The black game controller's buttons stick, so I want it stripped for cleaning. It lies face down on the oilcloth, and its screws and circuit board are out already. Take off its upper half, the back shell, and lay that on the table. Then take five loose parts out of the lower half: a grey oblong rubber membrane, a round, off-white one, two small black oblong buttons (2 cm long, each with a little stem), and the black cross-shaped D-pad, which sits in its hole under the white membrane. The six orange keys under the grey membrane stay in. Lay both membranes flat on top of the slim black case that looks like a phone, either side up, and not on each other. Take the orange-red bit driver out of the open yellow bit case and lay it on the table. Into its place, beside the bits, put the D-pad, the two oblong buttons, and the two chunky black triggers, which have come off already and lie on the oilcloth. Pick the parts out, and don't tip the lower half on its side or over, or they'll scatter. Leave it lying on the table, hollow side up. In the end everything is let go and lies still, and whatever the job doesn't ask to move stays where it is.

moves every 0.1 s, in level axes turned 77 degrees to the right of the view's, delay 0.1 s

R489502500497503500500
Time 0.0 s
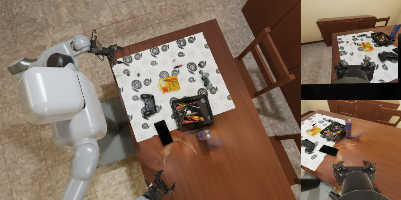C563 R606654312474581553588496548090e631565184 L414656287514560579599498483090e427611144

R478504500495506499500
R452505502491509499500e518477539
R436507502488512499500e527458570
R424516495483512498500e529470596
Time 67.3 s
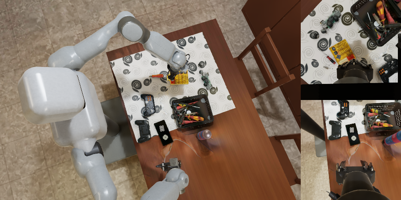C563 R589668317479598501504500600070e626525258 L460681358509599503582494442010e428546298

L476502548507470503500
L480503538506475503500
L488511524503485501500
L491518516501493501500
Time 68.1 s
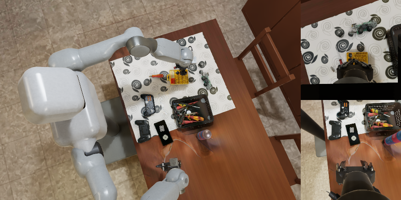C563 R589668317479598501504500600070e626525258 L451691377502599514598500483010e441558302

L501508501
L500502501e494504500
Le494501499
Le494501499
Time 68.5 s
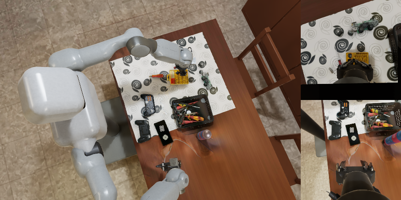C563 R589668317479598501504500600070e626525258 L452693377503599514598500483010e440561303

Le494501499
L499500500500500500506
L499500500500500500506
L500500500500500500505
hold
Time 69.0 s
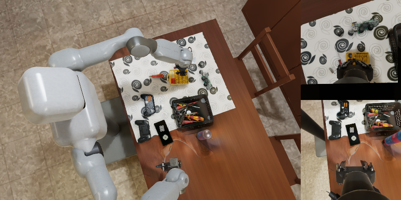C563 R589668317479598501504500600070e626525258 L451693377502599515599500483014e440561303

hold
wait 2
L500488500
L500476500
L505469494500504500500e493470496
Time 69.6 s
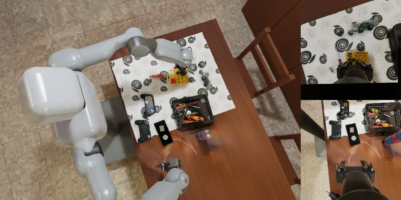C563 R589668317479598501504500600070e626525258 L452691377503599514599500483015e440558302

L509471486499508500500e485469493
L526486465497518498500
L537497451496527497500e486478493
L543505438494531496500e484485494
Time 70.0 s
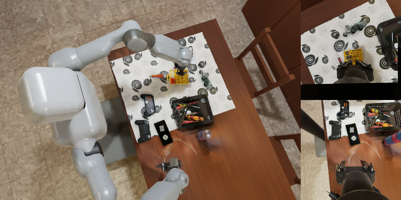C563 R589668317479598501504500600070e626525258 L457682370505599513593500465015e439547300

L547504438494530495500
L547502439494531496500
L545503438494532497500e499495498
L542503439494532497500e495500499
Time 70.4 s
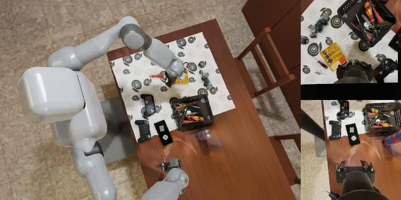C563 R589668317479598501504500600070e626525258 L473683347512599501569492428015e438541299

L545503438494531496500
L545504438494531496500
L544503438494532496500e508507503
L538502446496529497500e502513504
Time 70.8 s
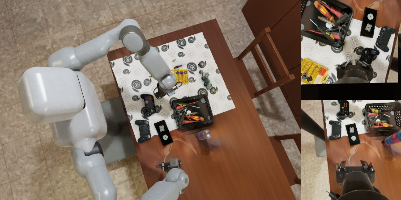C563 R589668317479598501504500600070e626525258 L491685321513598486523483404015e441542299

L538502448495525496500
L528501460496519497500
L520501474497513498500
L510500488499506499500
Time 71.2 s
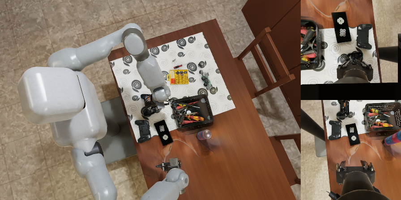C563 R589668317479598501504500600070e626525258 L502686307511597478497479402015e442546300

L506499495
hold
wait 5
L501503499497503500500
L502506499494506501500
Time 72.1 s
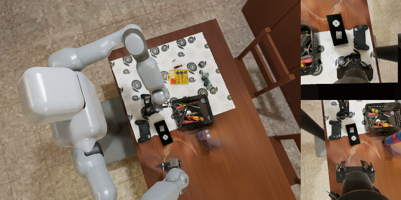C563 R589668317479598501504500600070e626525258 L503686304511596476492476403015e442549301

L503509499493506501500
L505510499493506500500
L504511498496504500500
L504512498
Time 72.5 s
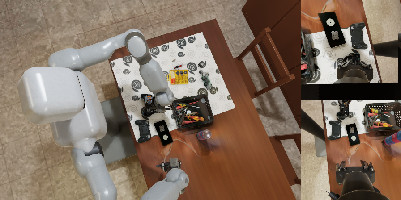C563 R589668317479598501504500600070e626525258 L504690304507594467484468406015e442557302

L502507498
L501503500e497507500
Le497504500
hold
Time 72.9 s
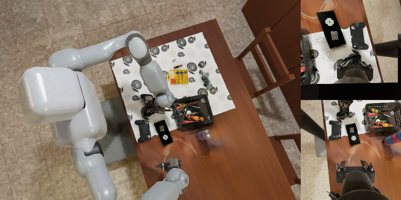C563 R589668317479598501504500600070e626525258 L505691303507594467484468406015e442560303

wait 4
L501501499
L501502499
L501503499
L501503499
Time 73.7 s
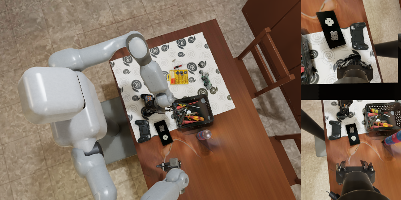C563 R589668317479598501504500600070e626525258 L505692303507594467484468407015e442561303

L500500500
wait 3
L500501500500500500492
L500502500500500500492
L500501500500500500495
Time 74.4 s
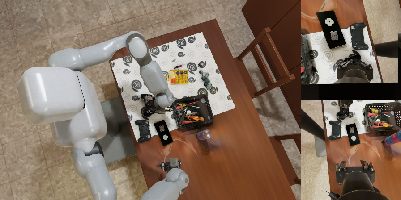C563 R589668317479598501504500600070e626525258 L505692303507594466484468407006e442561303

hold
hold
hold
L501499501503497500509
L503498501505495500509
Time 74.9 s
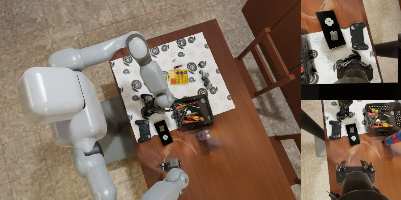C563 R589668317479598501504500600070e626525258 L505692303507594467485469406005e441561303

L503497498504495499507
L503497499504495499500
L502497498502497499500
L502498497
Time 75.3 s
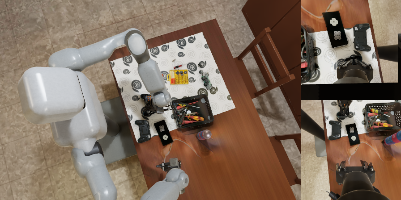C563 R589668317479598501504500600070e626525258 L506692304510596474492475404013e437561302

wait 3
L500500499
L500501498
L501502498
L501502499e506497501
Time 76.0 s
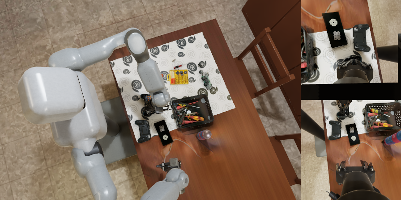C563 R589668317479598501504500600070e626525258 L506692303511596474492475403013e437561302

L501503499e507496501
L498503500
L498503501
L499503500
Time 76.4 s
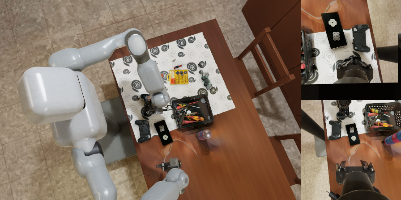C563 R589668317479598501504500600070e626525258 L506692303511596474492475404013e438561302

L499503500500500501494
L499503499500500501494
L499503499
L498502500
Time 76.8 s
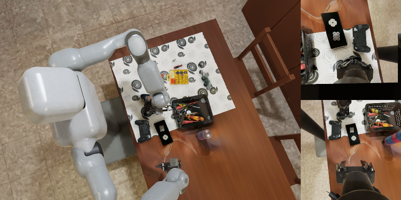C563 R589668317479598501504500600070e626525258 L507693303511596474492475403008e439561302

L498502499
L498502499
L498502499
L498502499
L500500500
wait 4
L500496500
L500493500
L498483501
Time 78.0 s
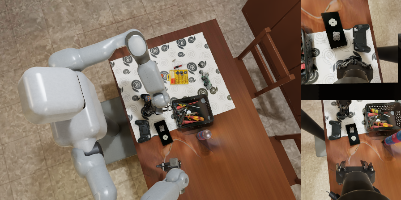C563 R589668317479598501504500600070e626525258 L507693303510596474492475403008e439560302

L498476502
L499476504
L500481502
L500489500
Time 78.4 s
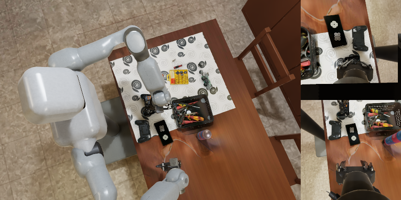C563 R589668317479598501504500600070e626525258 L505686304510596474492475403008e437555302

L501494500
L502497499
L502497500
L502498500
L502498500
L501498500
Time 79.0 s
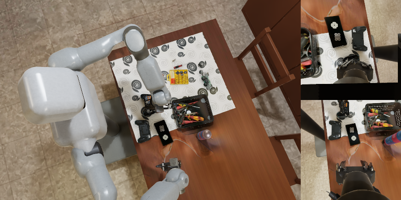C563 R589668317479598501504500600070e626525258 L505684304510596474492475403008e437554301

hold
hold
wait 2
L494500509501495500500
L488500518502490500500
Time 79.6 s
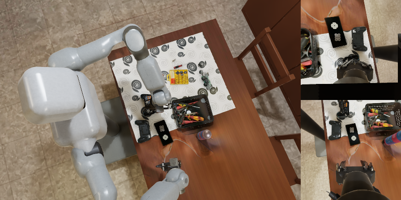C563 R589668317479598501504500600070e626525258 L505683304511596474493475403008e436553301

L476500537504482501500
L469500549505475502500e479493494
L464501557506471502500e485488494
L461501559507472503500
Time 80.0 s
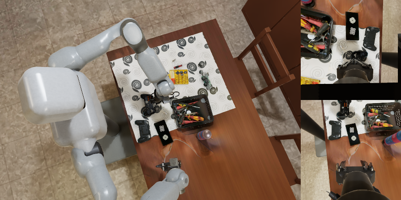C563 R589668317479598501504500600070e626525258 L496683318516597482521479404008e428553299

L459501560506471503500
L460500559506471503500e497492498
L459500560506471504500e503492499
L458500561507472504500
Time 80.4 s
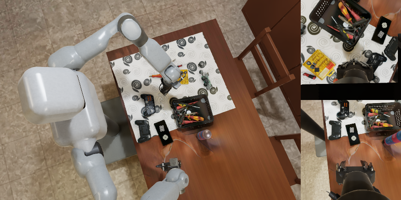C563 R589668317479598501504500600070e626525258 L480683343517599498563488423008e424550298

L458500560507472503500
L458501558506471503500e507504503
L458501557505471503500e515505505
L459500558506472504500
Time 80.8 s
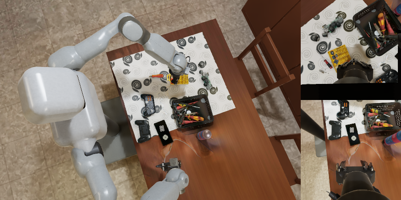C563 R589668317479598501504500600070e626525258 L467682362513599510586494450008e425551298

L463501550506476504500
L470503540505480503500
L481511525503488502500
L486517516501495502500
